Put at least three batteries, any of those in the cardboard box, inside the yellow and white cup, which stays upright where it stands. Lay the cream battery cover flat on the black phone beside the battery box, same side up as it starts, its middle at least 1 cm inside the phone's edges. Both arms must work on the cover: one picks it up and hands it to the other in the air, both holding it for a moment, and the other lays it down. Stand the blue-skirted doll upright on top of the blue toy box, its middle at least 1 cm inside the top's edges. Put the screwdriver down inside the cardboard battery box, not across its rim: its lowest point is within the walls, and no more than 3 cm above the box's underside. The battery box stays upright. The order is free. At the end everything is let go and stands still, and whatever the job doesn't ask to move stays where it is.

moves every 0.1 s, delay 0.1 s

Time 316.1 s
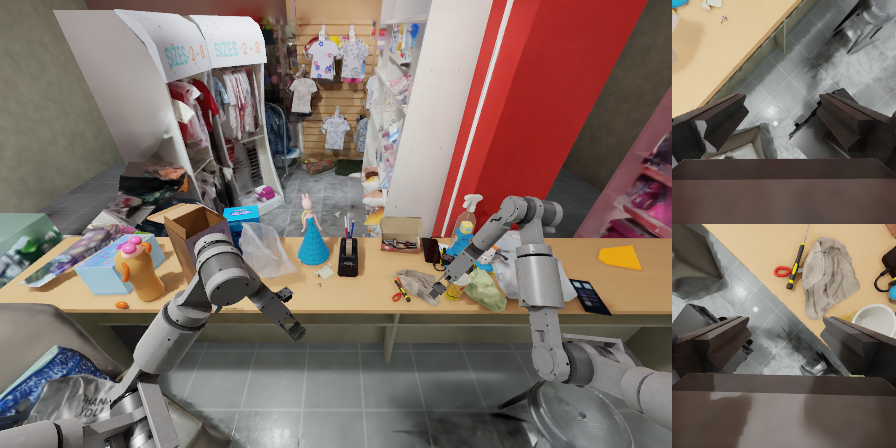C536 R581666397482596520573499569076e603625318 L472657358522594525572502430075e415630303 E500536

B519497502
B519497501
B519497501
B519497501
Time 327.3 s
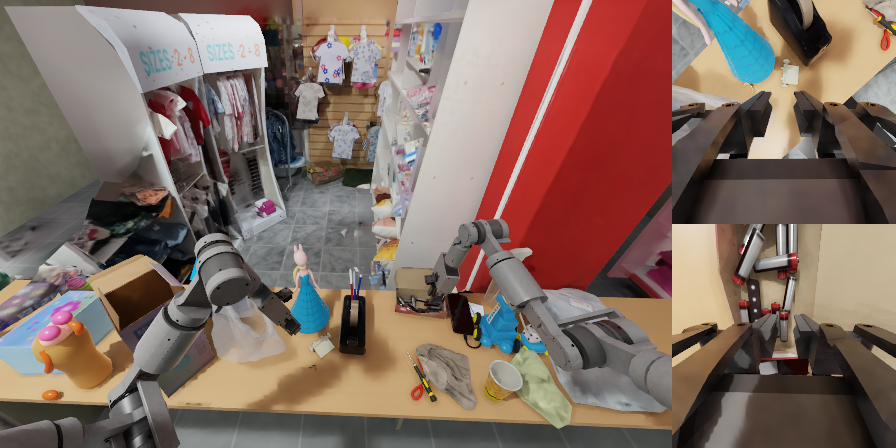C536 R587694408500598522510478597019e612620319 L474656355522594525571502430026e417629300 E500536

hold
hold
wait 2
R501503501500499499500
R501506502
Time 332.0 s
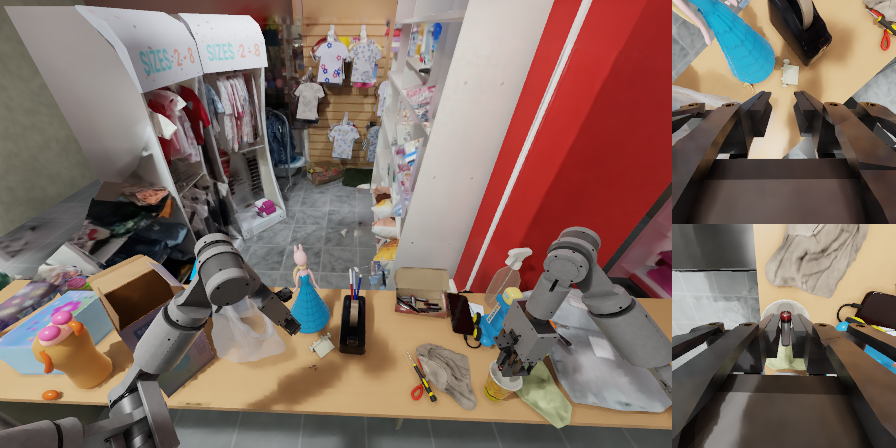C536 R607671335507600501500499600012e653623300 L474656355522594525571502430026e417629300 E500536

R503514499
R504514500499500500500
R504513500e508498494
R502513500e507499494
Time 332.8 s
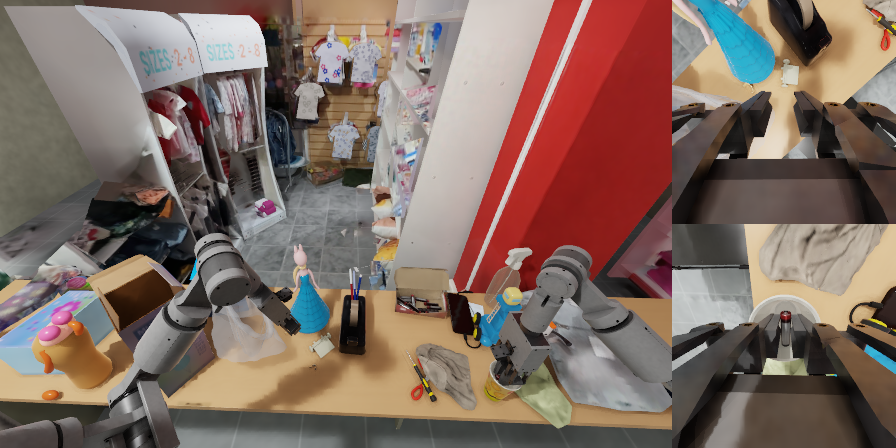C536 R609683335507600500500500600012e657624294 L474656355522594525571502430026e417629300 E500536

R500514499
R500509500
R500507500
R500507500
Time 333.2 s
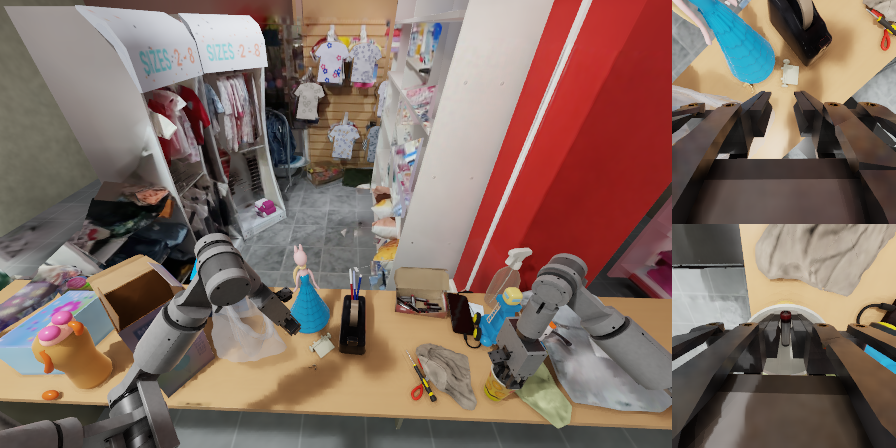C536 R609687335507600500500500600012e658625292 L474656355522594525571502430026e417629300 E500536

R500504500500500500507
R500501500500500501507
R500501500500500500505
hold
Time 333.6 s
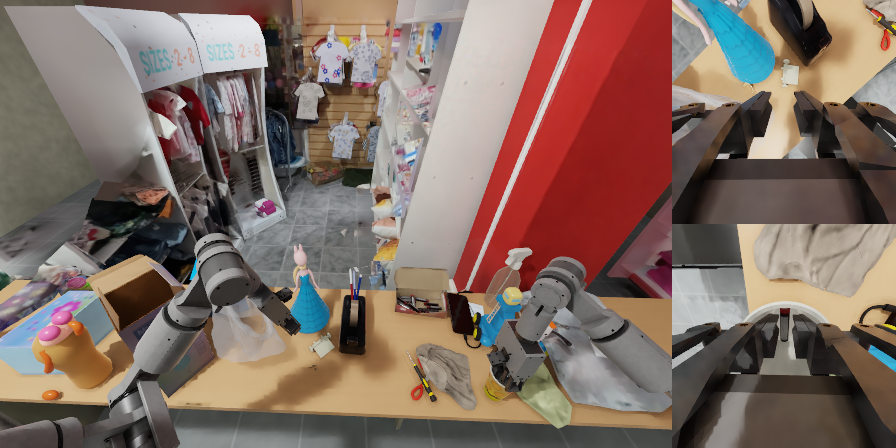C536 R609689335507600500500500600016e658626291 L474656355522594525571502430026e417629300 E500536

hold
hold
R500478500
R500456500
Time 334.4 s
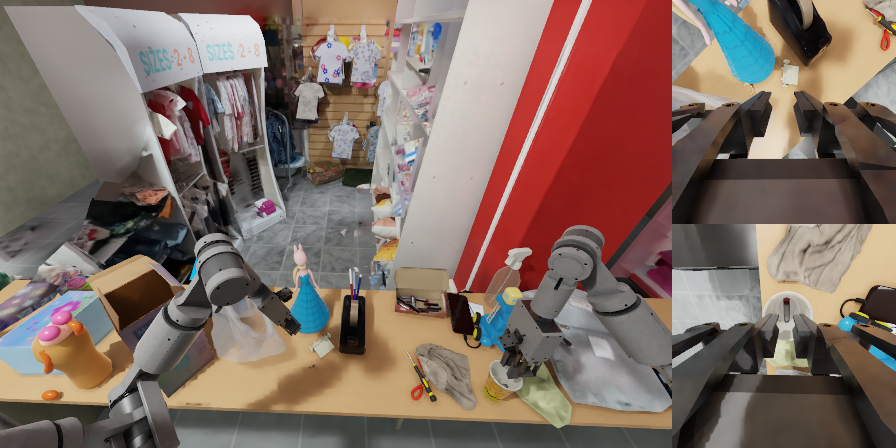C536 R609669335507600500500500600016e655622300 L474656355522594525571502430026e416629300 E500536

hold
hold
R496501503500501502500e500501499
R486504512501504505500e496503499
R474508524503507509500e491506498
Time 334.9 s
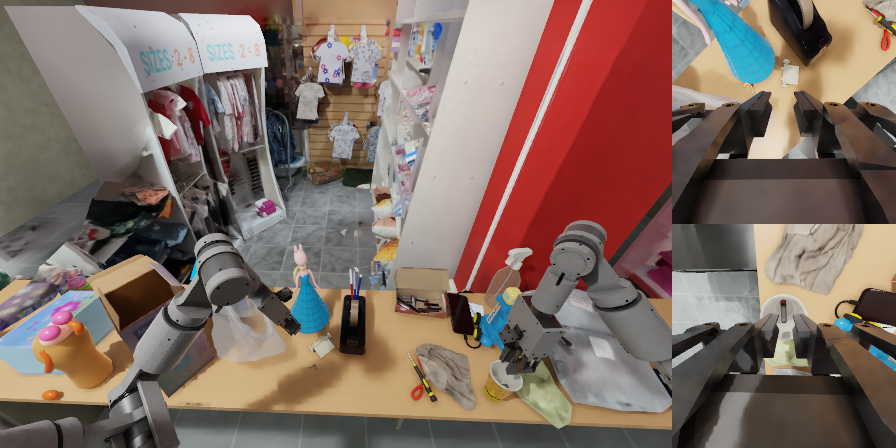C536 R608668337505600500501500600016e654622302 L474656355523594525571502430026e417629300 E500536

R463511536504511514500e487509497
R457512546505514517500e484510497
R455513554505516518500e481511497
R457514559505519518500e478512497
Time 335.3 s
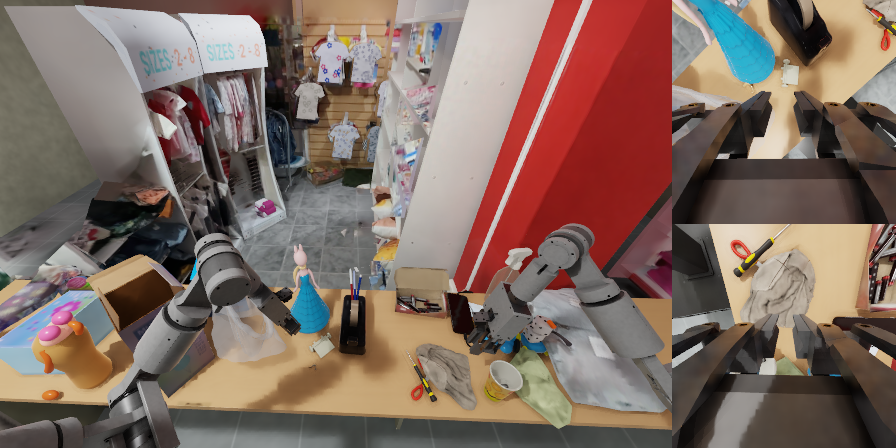C536 R592672353484598507519496598016e649625300 L474656355522594525571502430026e417629300 E500536

R464515560505520518500e478512495
R471517559505520517500e478511494
R478519556504520515500e478510495
R485521550503519512500e479509495
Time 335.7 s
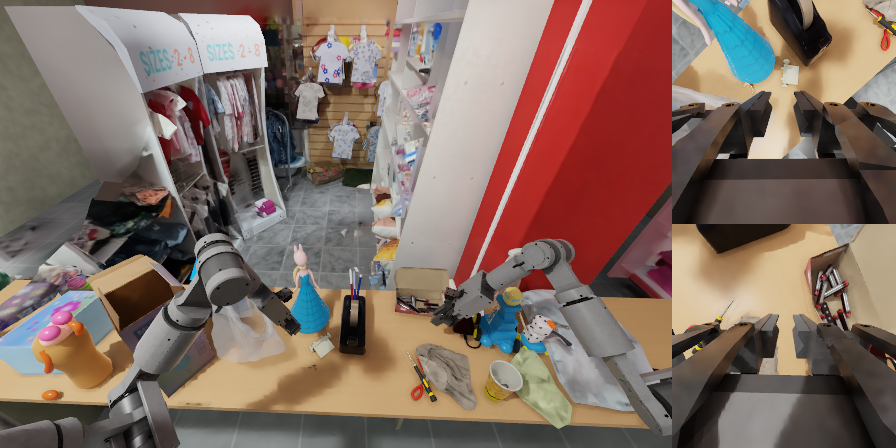C536 R577679379463590522549498587016e640630298 L474656355523594525571502430026e417629300 E500536

R490521542502517510500e481508495
R494519532502514508500e484506495
R497516522501510506500e489505496
R499510512501505503500e494502498
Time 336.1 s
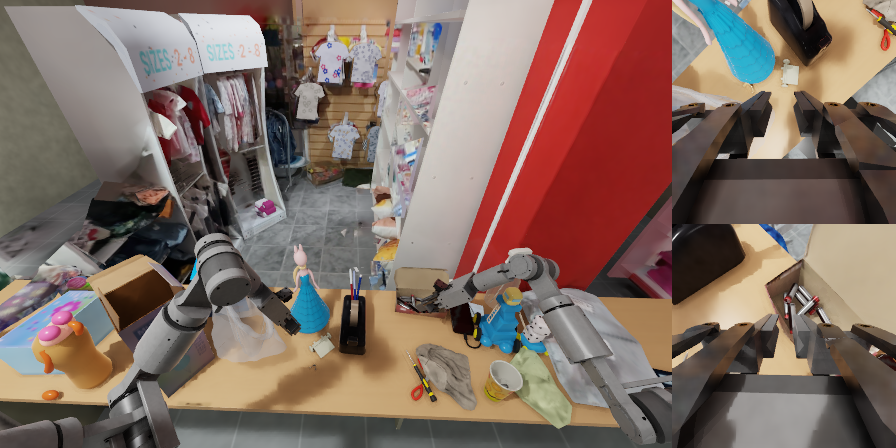C536 R573688396457584535568504574016e632633296 L474656355523594525571502430026e417629300 E500536

R500504504e498501499
hold
hold
hold
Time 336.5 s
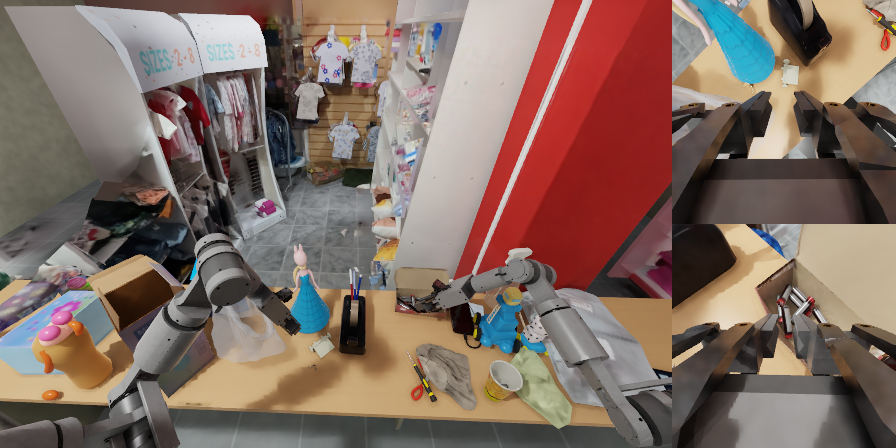C536 R573689398457583536570505571016e631634296 L474656355523594525571502430026e417629300 E500536

hold
R499501501
R498503503
R498503503
R498503502
R498503502
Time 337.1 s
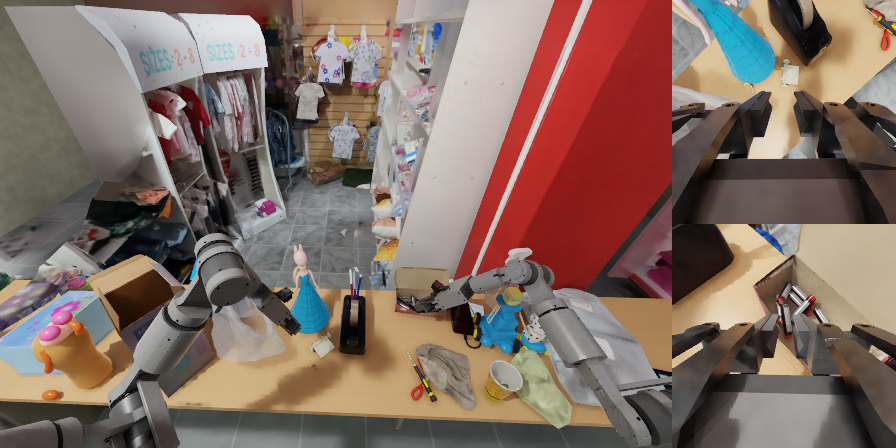C536 R573691399457583536570505571016e630634296 L474656355523594525571502430026e417629300 E500536

R498502502
R498502502499501500500
R498502502
R498502502
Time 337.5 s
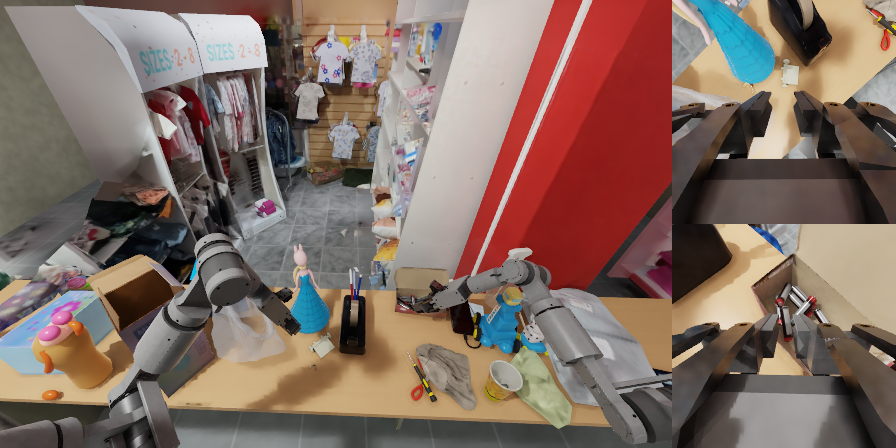C536 R572692400458583536570505571016e629634297 L474656355523594525571502430026e417629300 E500536

R498503502
R498502502
R498502502
R499502502
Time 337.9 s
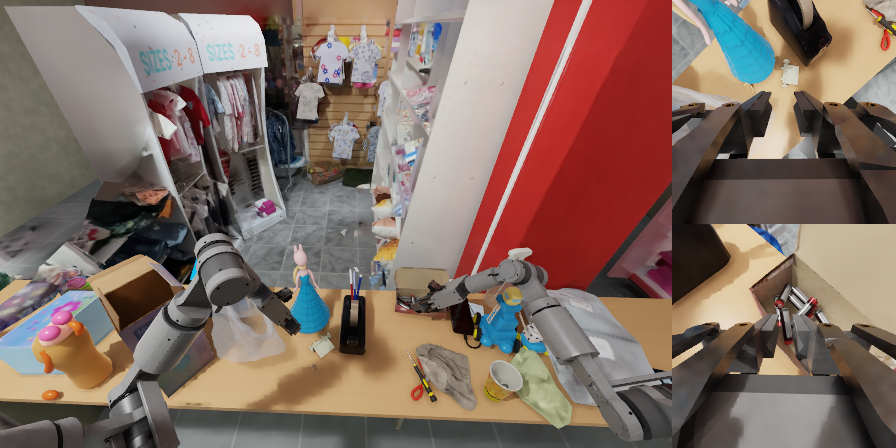C536 R571693400458583536571506571016e628633297 L474656355523594525571502430026e417629300 E500536

R499502502
R498502501
hold
hold
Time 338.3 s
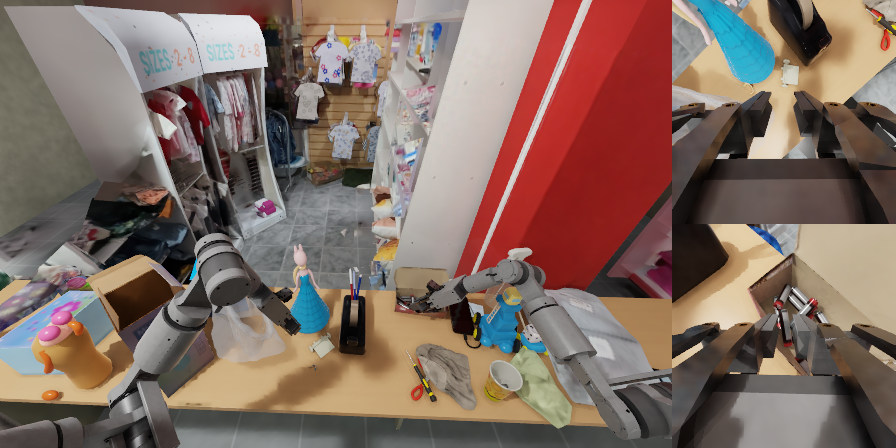C536 R571694401458583536571506571016e628633298 L474656355523594525571502430026e417629300 E500536

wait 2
R498503502
R496505504
R496506504
R496506503
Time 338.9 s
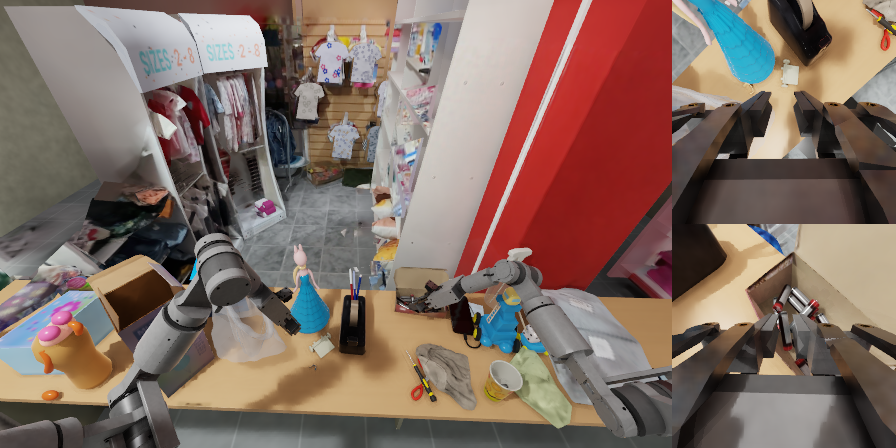C536 R570695402458583536571506571016e627633299 L474656355523594525571502430026e417629300 E500536

R498503502501499500492
R500501500500499500492
R501500500500500500495
hold
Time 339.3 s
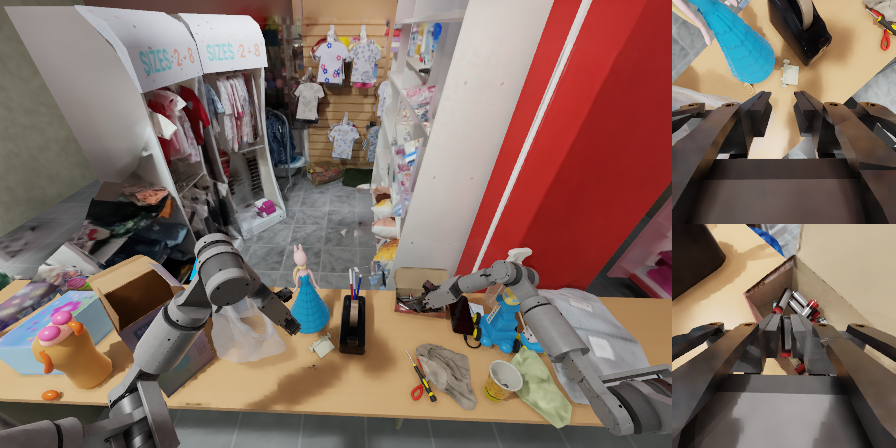C536 R568696403457583536570505571011e626633299 L474656355523594525571502430026e417629300 E500536

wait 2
R500494500
R500488500
R500473500
R500460500
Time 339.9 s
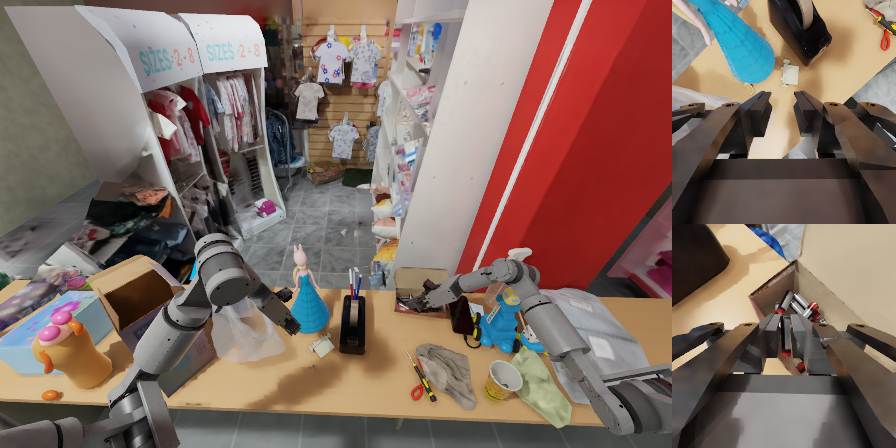C536 R568693403457583536570505571011e626632300 L474656355523594525571502430026e417629300 E500536

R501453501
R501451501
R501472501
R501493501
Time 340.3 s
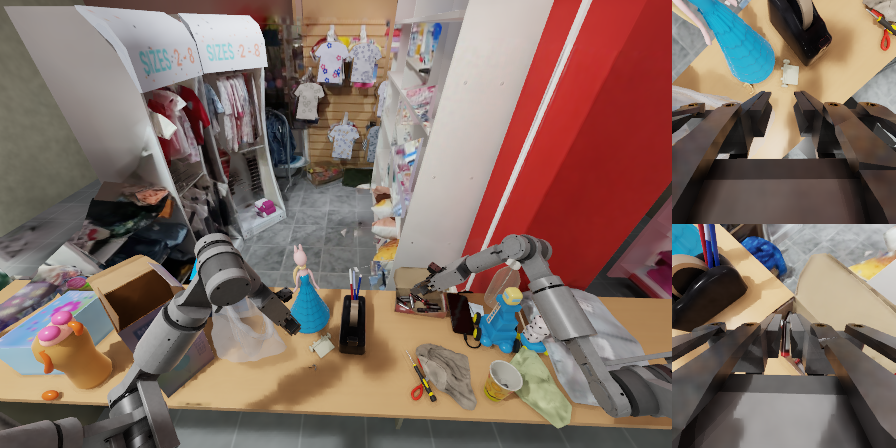C536 R568674403457583536570505571007e628630304 L474656355522594525571502430026e417629300 E500536

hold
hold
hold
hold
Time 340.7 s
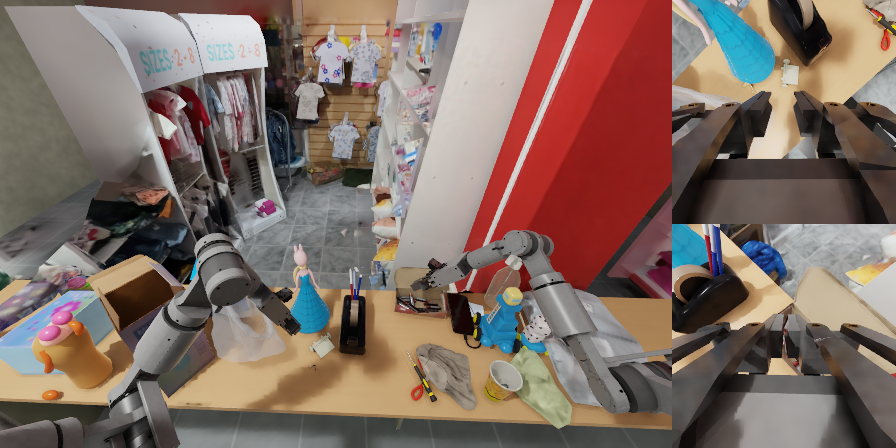C536 R568672404457582537570505571005e627629305 L474656355523594525571502430026e417629300 E500536

hold
hold
R501505501499507499516
R502511502498514498516
R501513501498515497511
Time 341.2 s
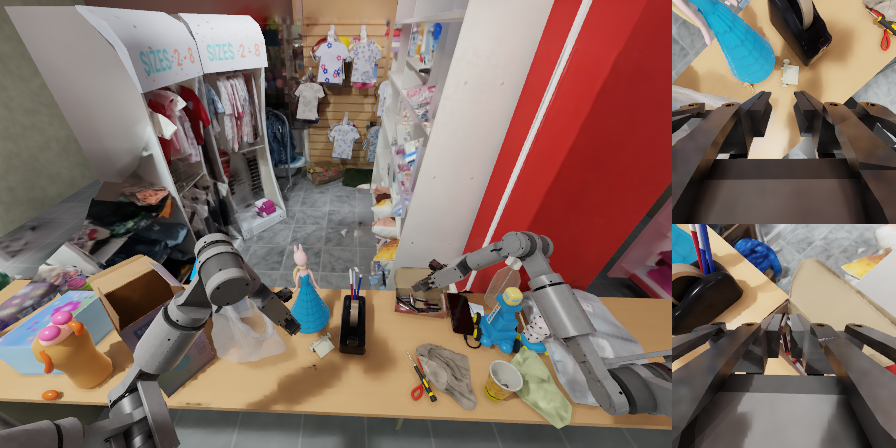C536 R569674404461584538575505565014e626630305 L474656355523594525571502430026e417629300 E500536

R501512501498515498500
R500507501499508499500
R500506501499507498500
R501508502498511498500
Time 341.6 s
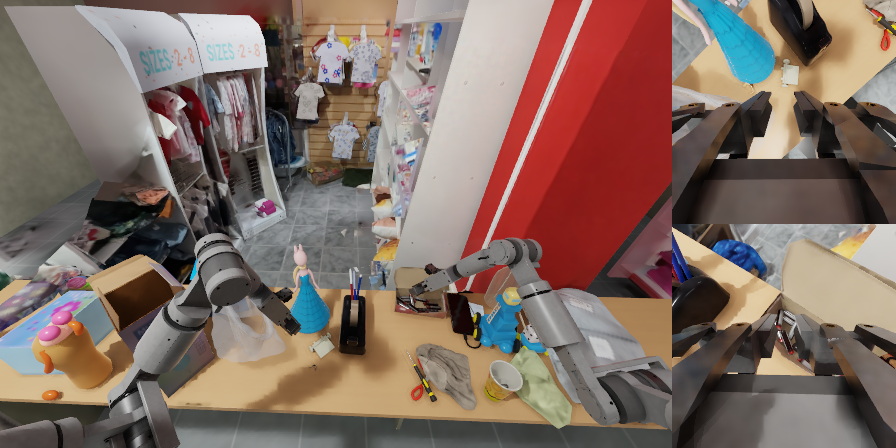C536 R570679404471586542586505550020e621632302 L474656355523594525571502430026e417629300 E500536

R500507501499510499500
R501506500499509499500
R500507501499509498500
R500506501499508498500
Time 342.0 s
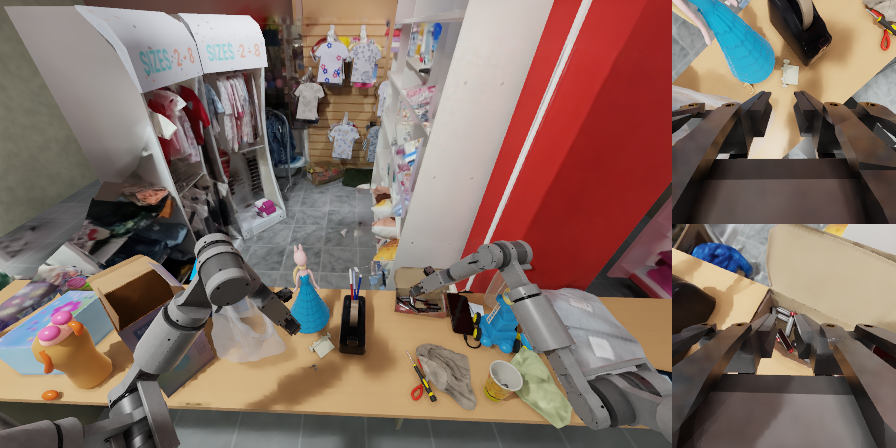C536 R571682405479587545593504536020e617633301 L474656355523594525571502430026e417629300 E500536

R500505500499506499500
R501505501499506499500
R501504501499506499500
R500504500499505499500
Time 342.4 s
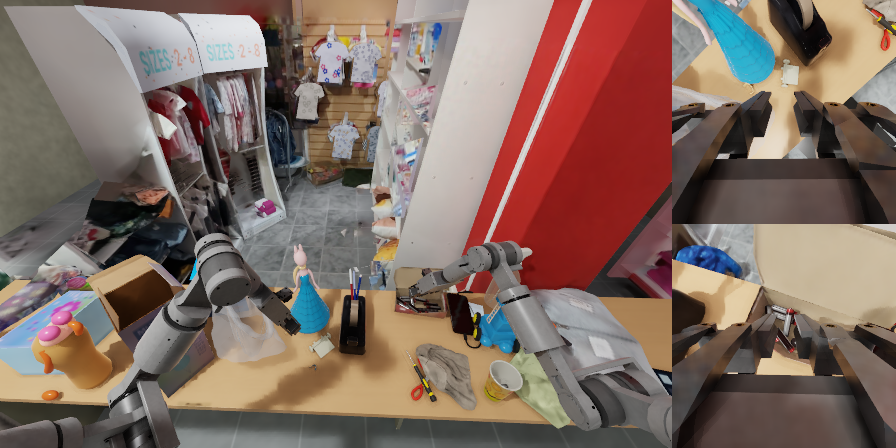C536 R571684405486588545596502526020e613633301 L474656355523594525571502430026e417629300 E500536

R500504501499505500500
R500504500499505500500
R500503500500504499500
hold
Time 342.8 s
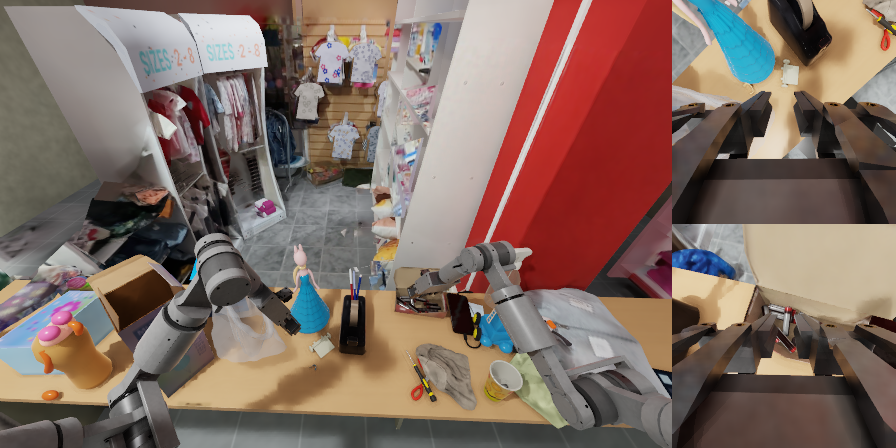C536 R571686405490589545598502519020e610633301 L474656355523594525571502430026e417629300 E500536

R500502501499503500500
R501503501499505500500
R500503501500505499500
R500503500499504499500
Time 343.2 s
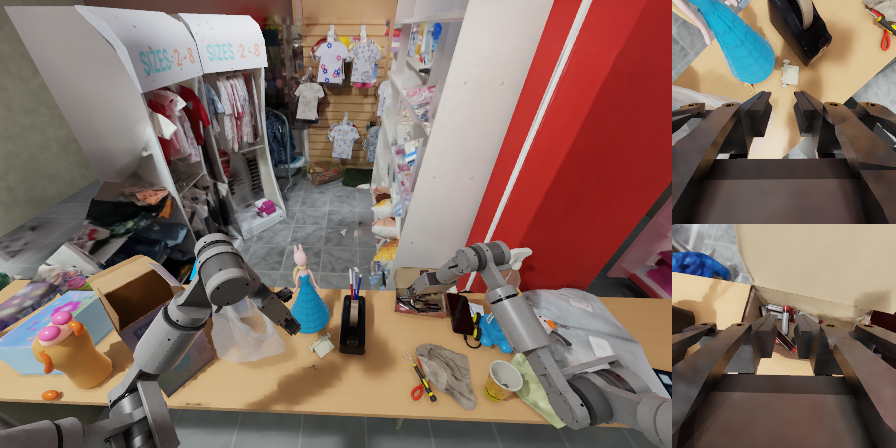C536 R571687405493589545599501513020e608633302 L474656355523594525571502430026e417629300 E500536

R500503500499504499500
R501503501500505499500
R500503500500504500500
hold
